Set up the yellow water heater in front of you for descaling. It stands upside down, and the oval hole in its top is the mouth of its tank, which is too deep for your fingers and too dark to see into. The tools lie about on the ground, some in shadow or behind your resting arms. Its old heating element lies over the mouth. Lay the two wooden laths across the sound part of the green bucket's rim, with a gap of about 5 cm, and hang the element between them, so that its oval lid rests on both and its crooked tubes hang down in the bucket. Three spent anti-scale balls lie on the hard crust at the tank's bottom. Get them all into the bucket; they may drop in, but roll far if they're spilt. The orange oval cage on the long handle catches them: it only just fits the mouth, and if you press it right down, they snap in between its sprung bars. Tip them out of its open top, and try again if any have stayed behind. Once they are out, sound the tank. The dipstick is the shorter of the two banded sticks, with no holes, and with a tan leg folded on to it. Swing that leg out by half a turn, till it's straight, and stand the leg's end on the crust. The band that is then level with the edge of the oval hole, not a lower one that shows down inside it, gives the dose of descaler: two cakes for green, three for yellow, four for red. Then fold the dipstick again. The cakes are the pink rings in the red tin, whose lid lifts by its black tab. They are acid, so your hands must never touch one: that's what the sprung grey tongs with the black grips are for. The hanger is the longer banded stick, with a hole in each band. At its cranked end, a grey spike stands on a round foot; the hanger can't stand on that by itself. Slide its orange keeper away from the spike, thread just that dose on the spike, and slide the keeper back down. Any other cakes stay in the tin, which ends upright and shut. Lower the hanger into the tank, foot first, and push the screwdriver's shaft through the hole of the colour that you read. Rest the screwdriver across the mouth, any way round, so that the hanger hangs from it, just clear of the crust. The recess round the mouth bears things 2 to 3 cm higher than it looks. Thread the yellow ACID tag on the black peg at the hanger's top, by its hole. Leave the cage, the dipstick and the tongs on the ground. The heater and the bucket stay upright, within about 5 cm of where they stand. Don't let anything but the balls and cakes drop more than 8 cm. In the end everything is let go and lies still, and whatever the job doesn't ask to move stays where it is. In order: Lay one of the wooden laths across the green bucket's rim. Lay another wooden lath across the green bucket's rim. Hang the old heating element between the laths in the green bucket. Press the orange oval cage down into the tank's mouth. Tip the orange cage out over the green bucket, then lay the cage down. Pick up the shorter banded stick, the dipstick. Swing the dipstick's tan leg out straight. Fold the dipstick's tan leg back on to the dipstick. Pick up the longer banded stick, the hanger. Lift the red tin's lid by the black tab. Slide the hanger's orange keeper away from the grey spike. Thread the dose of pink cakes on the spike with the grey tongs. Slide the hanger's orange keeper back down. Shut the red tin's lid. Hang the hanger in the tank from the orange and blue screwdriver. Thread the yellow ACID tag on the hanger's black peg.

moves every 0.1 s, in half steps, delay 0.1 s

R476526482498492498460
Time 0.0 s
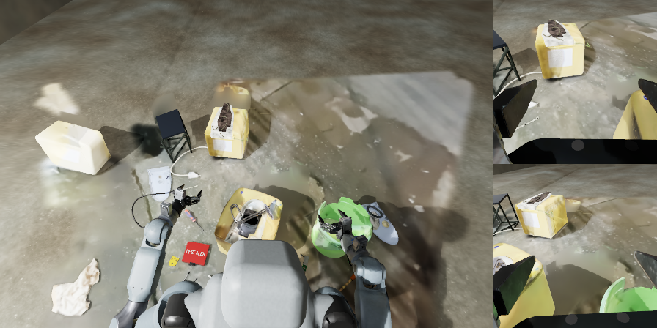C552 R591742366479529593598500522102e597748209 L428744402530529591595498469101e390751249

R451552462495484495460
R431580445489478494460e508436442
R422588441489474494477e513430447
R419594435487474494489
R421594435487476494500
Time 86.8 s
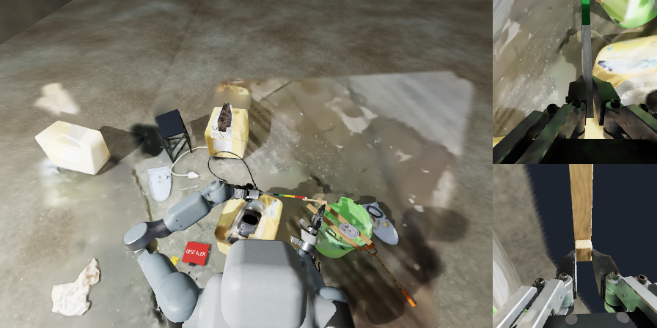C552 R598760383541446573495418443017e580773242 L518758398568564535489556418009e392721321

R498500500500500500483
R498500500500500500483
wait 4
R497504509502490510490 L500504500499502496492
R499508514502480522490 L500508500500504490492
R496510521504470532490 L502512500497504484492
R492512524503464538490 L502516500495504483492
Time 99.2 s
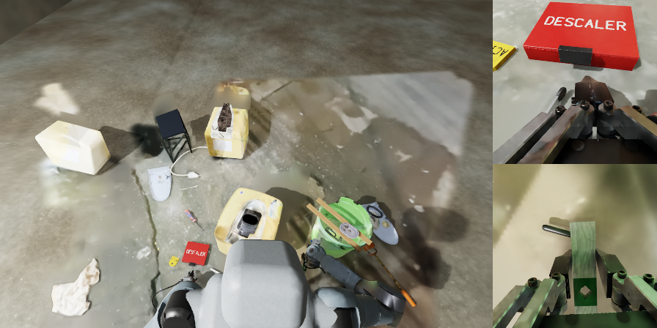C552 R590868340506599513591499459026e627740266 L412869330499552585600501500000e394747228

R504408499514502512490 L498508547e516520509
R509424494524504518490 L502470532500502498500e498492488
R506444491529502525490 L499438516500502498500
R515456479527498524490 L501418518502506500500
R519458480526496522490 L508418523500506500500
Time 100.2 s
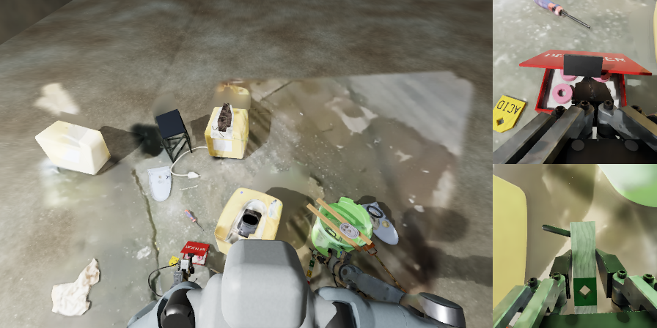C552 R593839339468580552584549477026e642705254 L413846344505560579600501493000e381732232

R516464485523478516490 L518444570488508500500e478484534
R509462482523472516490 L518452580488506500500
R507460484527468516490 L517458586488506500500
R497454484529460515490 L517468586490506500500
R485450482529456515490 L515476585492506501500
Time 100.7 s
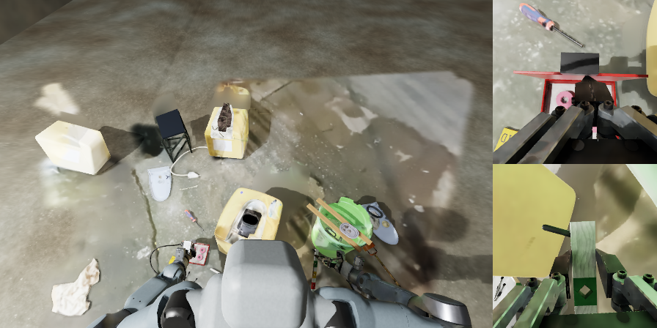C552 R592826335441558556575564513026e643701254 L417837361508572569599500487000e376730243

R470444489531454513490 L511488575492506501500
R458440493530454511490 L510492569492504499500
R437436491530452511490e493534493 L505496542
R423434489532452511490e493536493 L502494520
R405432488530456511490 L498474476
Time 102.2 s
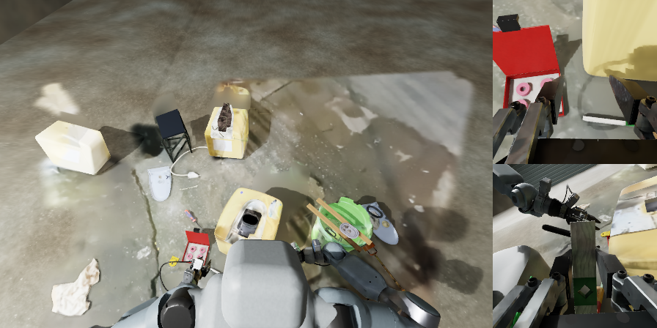C552 R516785321402521496503532595026e633730256 L445824329524563574595501468049e373715232

R365464497518498511490 L550522426503506495500e528516452
R366470501519504513490 L522514464
R367472503519508515490e430592494 L505508485
R368480511520514519490e413598481
R369486519520520523490
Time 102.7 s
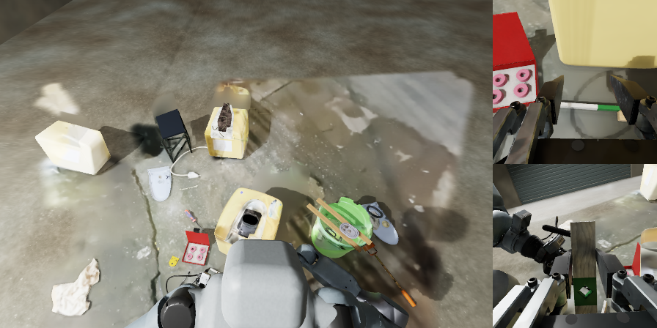C552 R485780322401512503504516599026e620749257 L451826319528562574594500465049e377717225

R378502532521530527490
R383514539522538531490
R411522534515534528490
R434526530510530523490
R469522522504518511490e434526473
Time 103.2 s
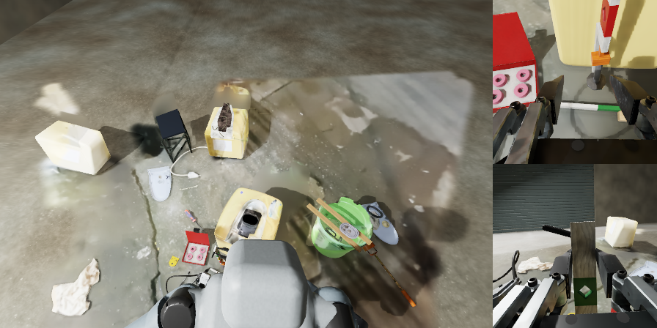C552 R457779331406484530530499595026e594768250 L451826320528562574594500465049e377717225

R490514502e473508483
R505504505
R503500506
hold
hold
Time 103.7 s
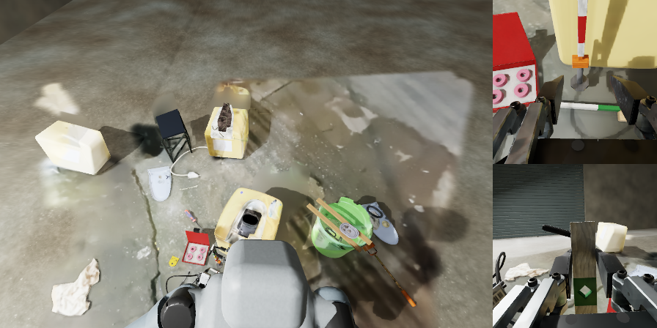C552 R454782333408481534534500594026e587771247 L451826320528562574594500465049e377718225

hold
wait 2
L507522527
L512544557
L510542565
L507534554
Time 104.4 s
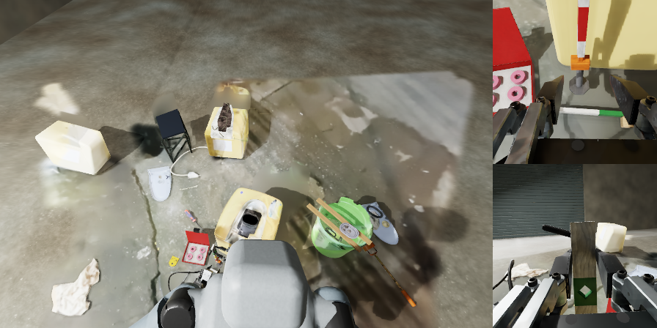C552 R454781333408481534535500594026e587771247 L452832325528562573594499465049e380724226

L509530541
L509526537
L506514523502500502460
L502504510502500502460
L500500502500500500462
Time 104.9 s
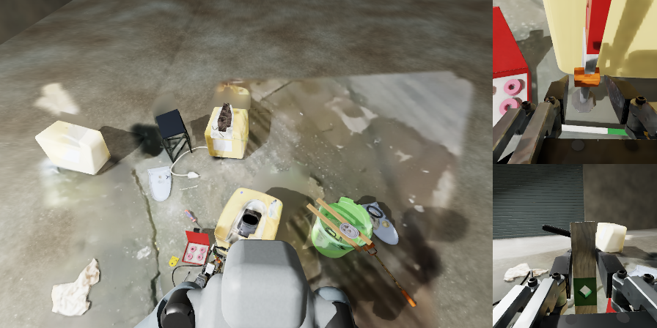C552 R454782333408481534535500594026e587771247 L455838333528561574594500465032e384734227

L499498504500500500475
L499498504500500500475
L499498504500500500475
L501488504
L500478502
L500470502
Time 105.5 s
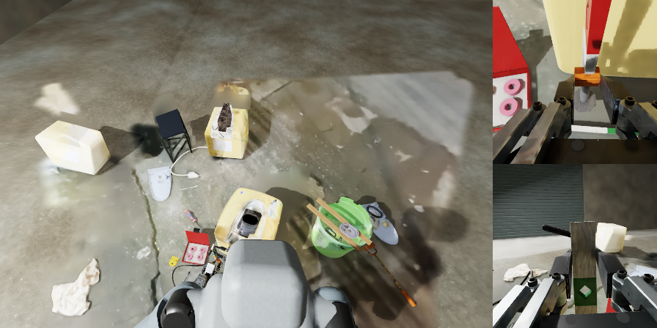C552 R454781333408481534535500594026e587771247 L454837333527562574594500465026e384733228

L500468502
L500470502
L502470502
L500480502
L500490502
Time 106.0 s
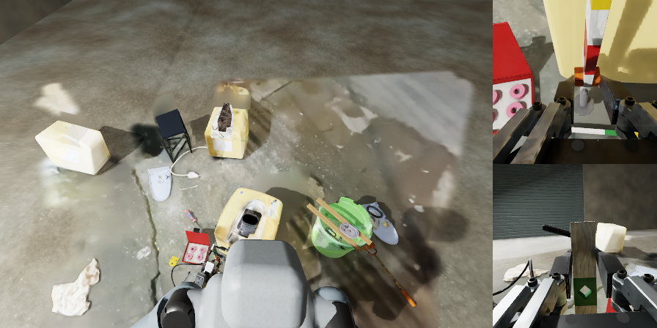C552 R454781333408481534535500594026e587771247 L454831333527562574594500465026e381729228

L502496502500500500521
L502496502500500500521
L502496502502500500518
L498500500500500500506
hold
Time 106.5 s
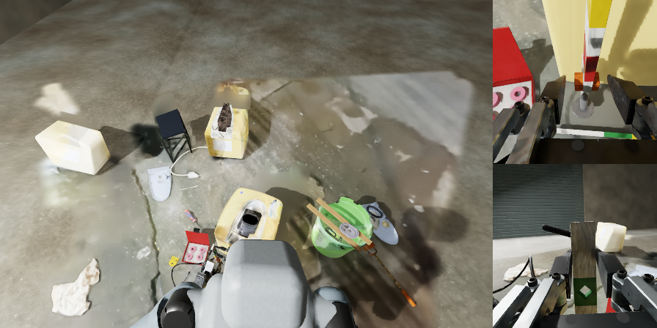C552 R454782333408481534535500594026e587771247 L455830334528561574594500465045e381729228

Le505502493
Le507502493
L491478471
L480456445
L456460426498506500530
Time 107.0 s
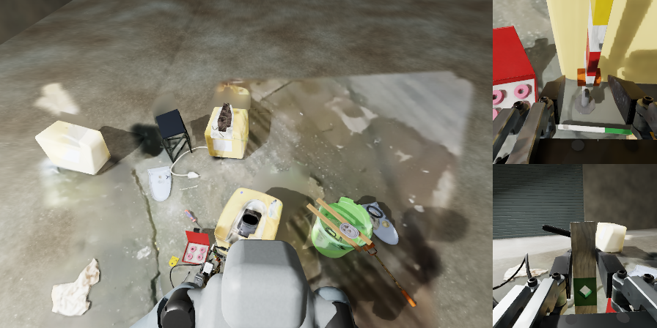C552 R454782333408481534535500594026e587771247 L453827330527561574594500465045e379724228

L433472420496510503530
L407500425493514505521
L398518431491514504505
L384534441493514505500
L382542444493514505500
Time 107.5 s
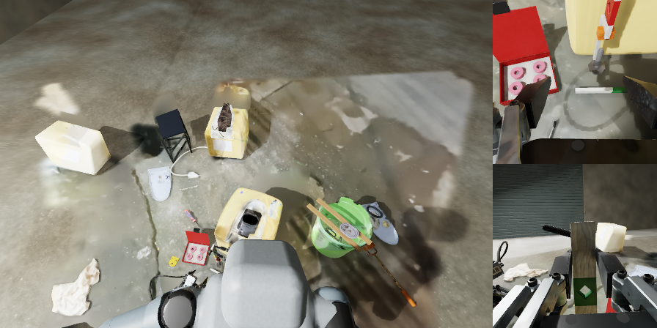C552 R454782333408481534535500594026e587771247 L433824313534564569590499457075e368699237

L379550450493514507500
L380554454493514507500e506500479
L387566461493514507500e512526455
L390572473495512507500
L428572495497510505500
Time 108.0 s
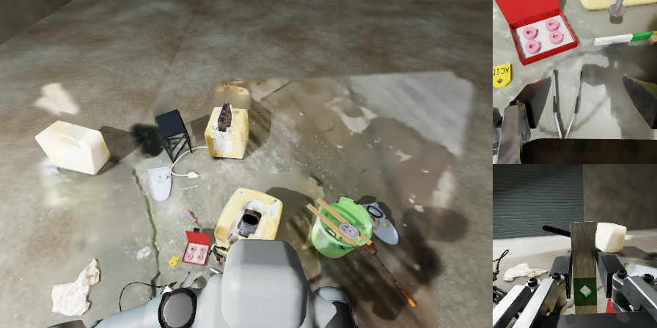C552 R454782333408481534535500594026e587771247 L407837301541569560583499444075e367697238

L460574505499506504500e527580457
L490566514e534582451
L498558521
L501530516
L499510506
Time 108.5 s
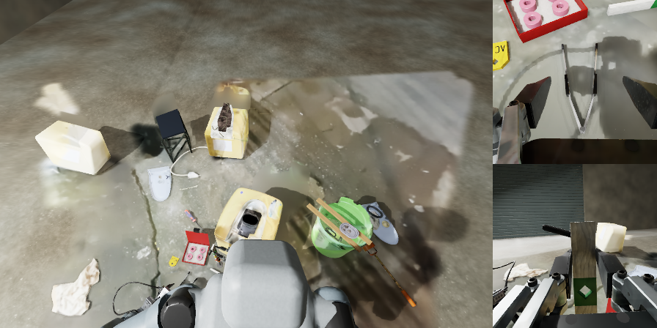C552 R454782333408481534535500594026e587771247 L401853302542570557581500441075e373713231

hold
hold
hold
hold
hold
hold
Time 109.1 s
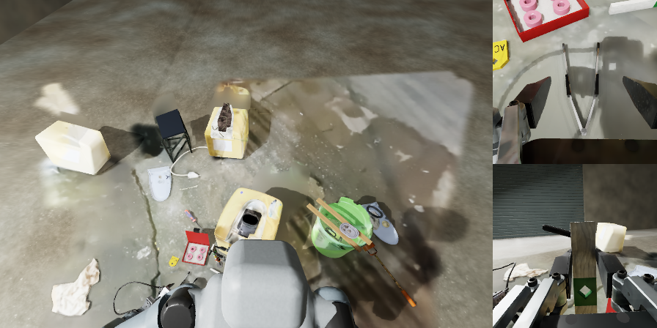C552 R454782333408481534535500594026e587771247 L401854302542570557581500441075e374716231

hold
L504528509
L509556517
L509562519500498500500
L505554519
L503540516
L502530512e525538492
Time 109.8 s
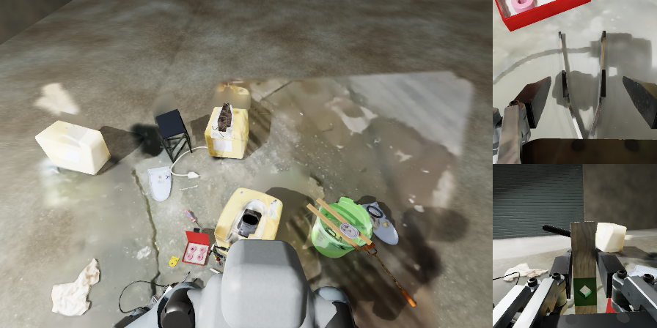C552 R454782333408481534535500594026e587771247 L403866306542570557581500441075e379728230

L504526509e523532492
L502524514
L500514510500498502470
L500504502500498500470
L502500498500500500479
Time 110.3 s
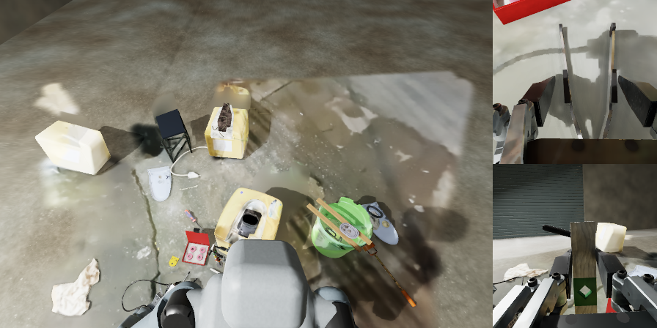C552 R454782333408481534535500594026e587771247 L404871308541571558581500442059e383735230

L504500497500500500494
hold
L502500498
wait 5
L502470500
L502440502498498500500
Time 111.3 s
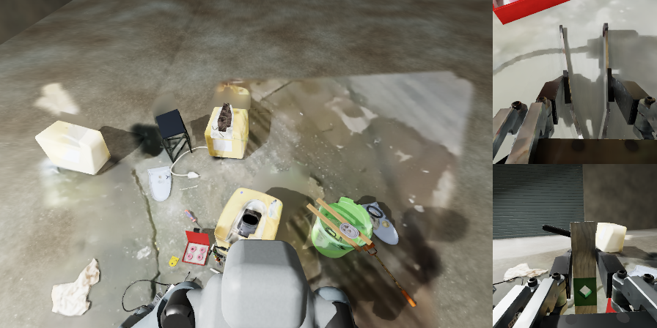C552 R454782333408481534535500594026e587771247 L404870308541571557582500442048e382731230

L506418521494486501500
L515408536490476502500
L533406549486468502500
L537408560482460503500e482436491
L546430563480468502500e493472497
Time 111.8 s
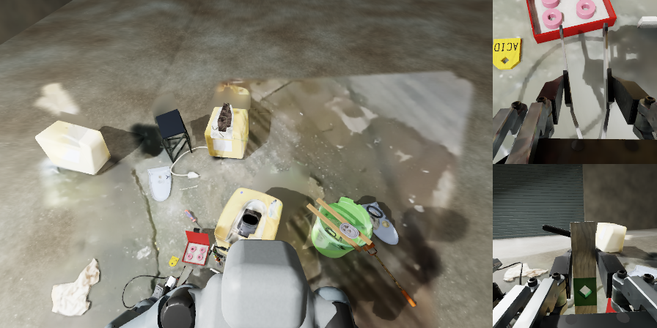C552 R454782333408481534535500594026e587771247 L403852314524579557593498463048e375715229

L543452561480476500500
L537476560480482502500
L537488560483488505500
L540508556481494505500
L546522551479496506500
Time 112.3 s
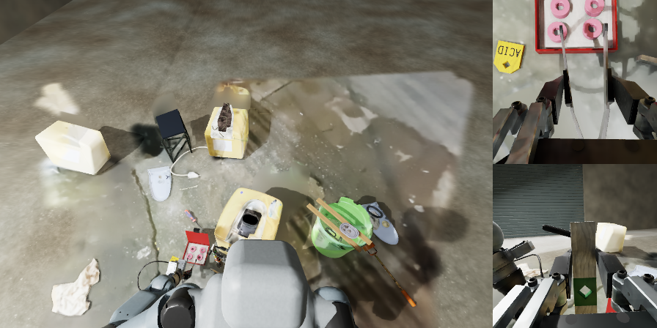C552 R454782333408481534535500594026e587771247 L411847325510591541598497483048e374718232

L540530542485500507500
L537536534491502506500e507552562
L517524517495500505500e496520545
L502504512
L497498505
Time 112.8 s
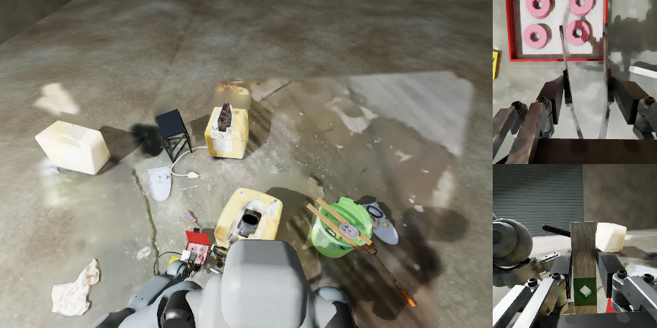C552 R454782333408481534535500594026e587771247 L419854331506595530599499484048e377732243

L497498505
L499498504
L499500504
hold
hold
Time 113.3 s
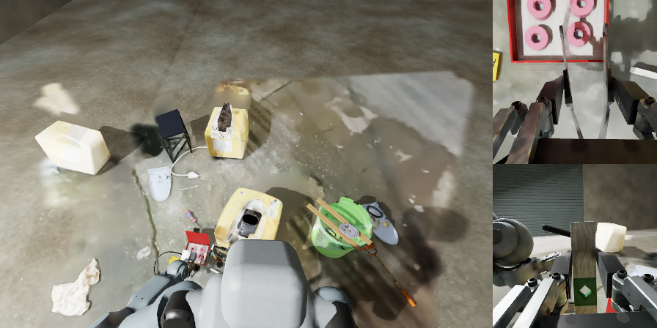C552 R454782333408481534535500594026e587771247 L419854332505595530599500484048e377732243

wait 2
L497518505
L493536507
L493536505e495504529
L496528503e489494532
L496526501
L498526498
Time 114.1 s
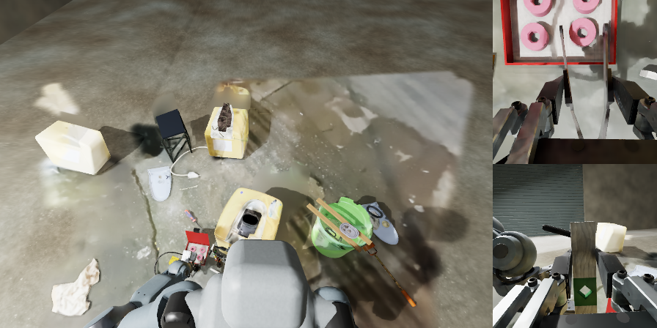C552 R454782333408481534535500594026e587771247 L418860333505595530599500484048e376734248

L500516500500500500485
L500504502500500500485e496496511
L500500502502500500489e494492509
L498500500502502500494
L500500500500502500494
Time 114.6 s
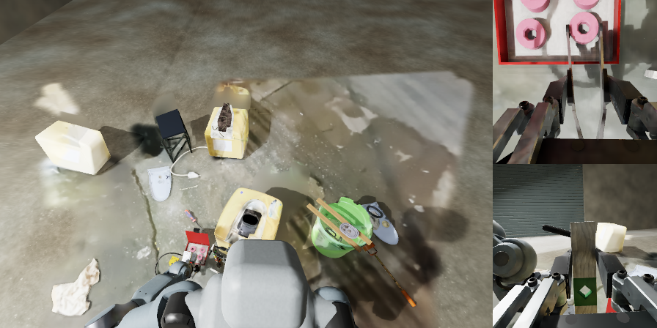C552 R454782333408481534535500594026e587771247 L418863333506595531599500484040e376734249

L498500500500500500494
L500470500500500500504
L500442500
L515424491504504499500
L529420479504508499500e460418517
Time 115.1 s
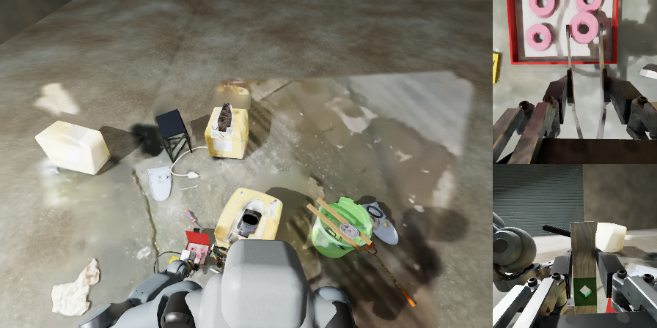C552 R454782333408481534535500594026e587771247 L417856333505595531599500484040e373729250

L551428456504510497500e465422520
L563436444504510497500
L577450429501510496500
L578454437506514497500
L583458439507516495500
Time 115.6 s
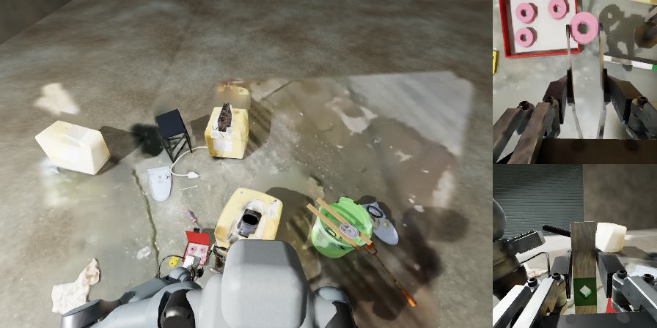C552 R454782333408481534535500594026e587771247 L429839323507593535597501476040e367714251

L583462432507516495500
L571468441505514495500
L562474448503510495500
L536486471502506498500
L518496485
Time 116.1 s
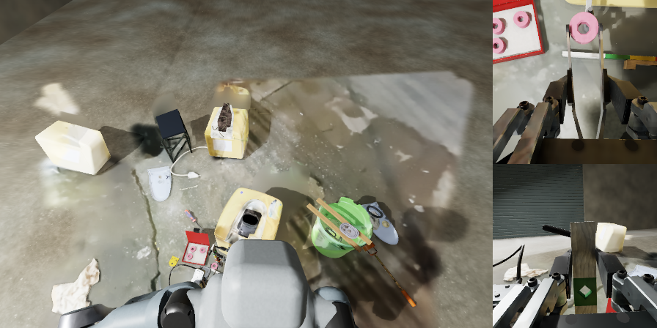C552 R454782333408481534535500594026e587771247 L445831311513591540594501466040e367711249

L503500495
L503500495
L503500495
L502500498
hold
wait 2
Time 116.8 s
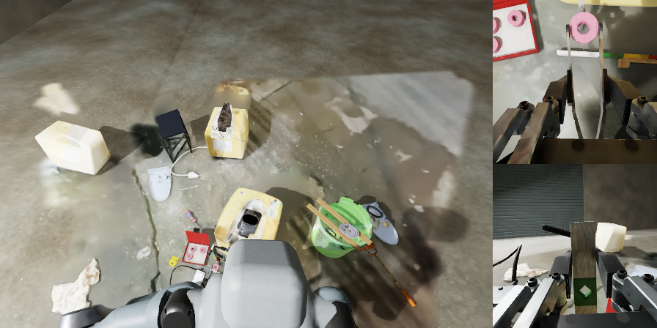C552 R454782333408481534535500594026e587771247 L446831310514591540594501465040e367711249

L506498513
L509496529500498498500
L511496537
L507496537
L506500532
L506500532
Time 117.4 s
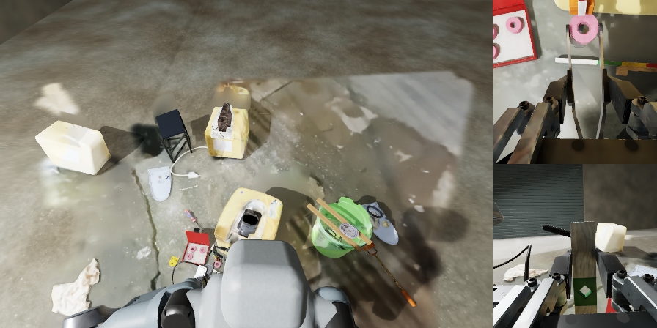C552 R454782333408481534535500594026e587771247 L449831315515591539594499465040e368715248

L503500520
L500500510
L499512504
L499522504
L496528503
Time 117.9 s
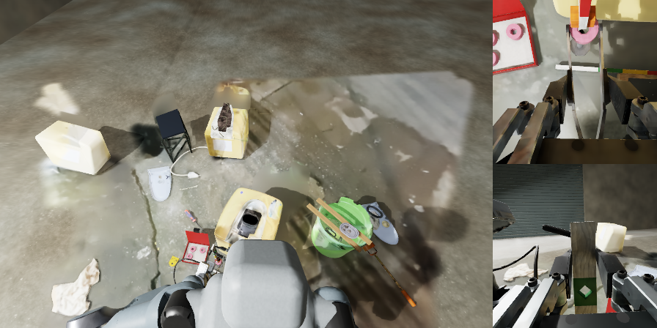C552 R454782333408481534535500594026e587771247 L450832317515591539594499465040e370719247

L496528503
L497518505500500502514
L498506502500500500506e498502511
L499500504e496496513
L497500505
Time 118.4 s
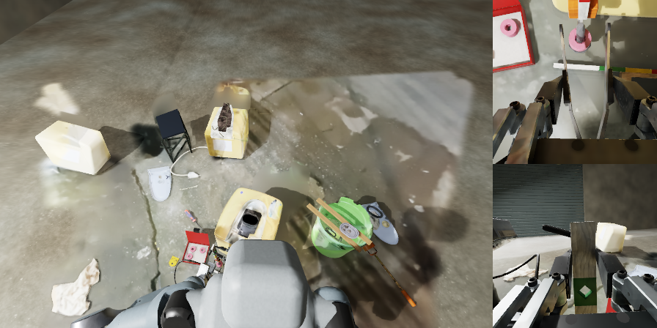C552 R454782333408481534535500594026e587771247 L450836317515591539594499465049e371722247

L499500504
L497500505
L499500504
L487496472
L477492441
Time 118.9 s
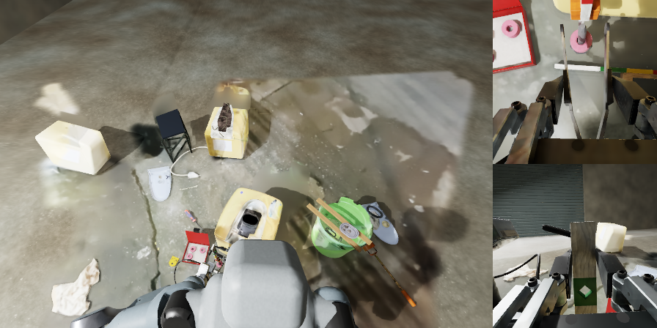C552 R454782333408481534535500594026e587771247 L449836317515590540594499466048e370720248

L455504439496496503500
L440512460492492501500
L423524503492490503500
L417532535492490503500
L416534555494490503500
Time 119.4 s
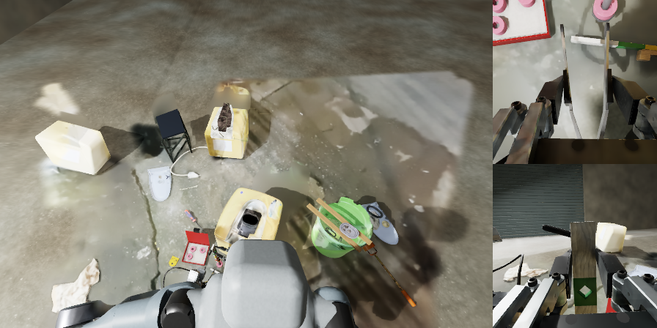C552 R454782333408481534535500594026e587771247 L436839310512592536596498472048e366708252

L414532564497492505500
L416532564497492505500
L416532564496492503500
L420532565496492503500
L418534565497492505500
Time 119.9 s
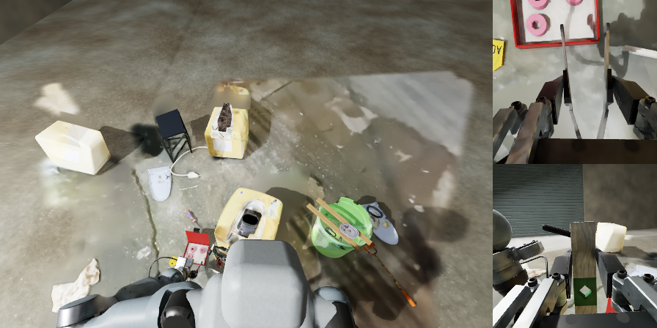C552 R454782333408481534535500594026e587771247 L414848325508595532598499479048e366711255

L431528559498492502500
L440524551498492502500
L466512528
L488502512
hold
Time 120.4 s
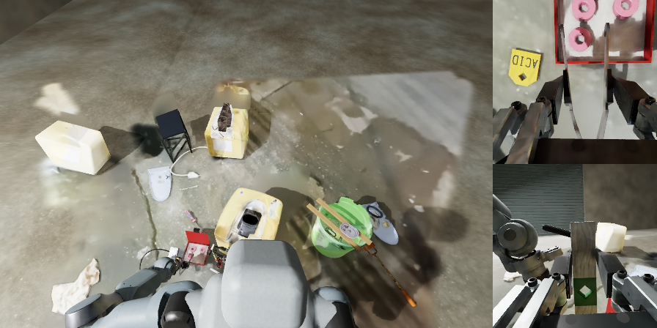C552 R454782333408481534535500594026e587771247 L403853335505595531599500484048e368717255

hold
L497524496
L493546495
L491544494
L492532499
L496526503
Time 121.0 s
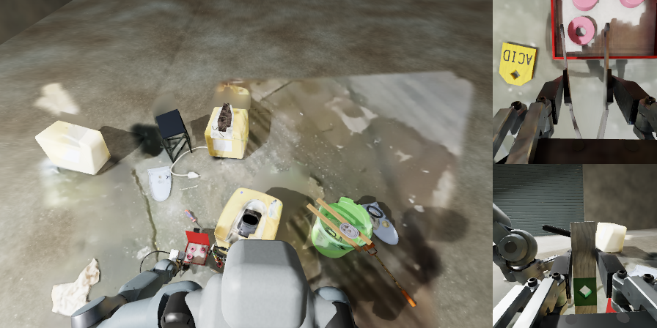C552 R454782333408481534535500594026e587771247 L402860334505595530599500483048e370723254

L500528500
L500516500500500500485
L498506500500500500485e497498509
L498500500500500500489e495494509
L498500500500500500494
